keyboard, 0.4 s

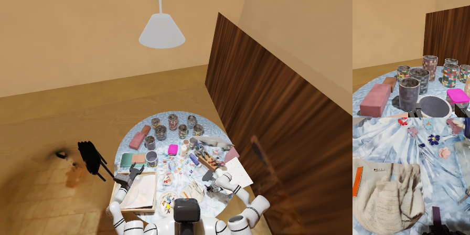R 284 1250 356, -12 99 11, 70 1 71, 14. L -269 1061 463, 26 28 93, 96 -2 -26, 62. Camera 1306, 1 74 67, 100 -1 0

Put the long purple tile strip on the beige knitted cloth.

R> a76 r14 s32 e7 x14
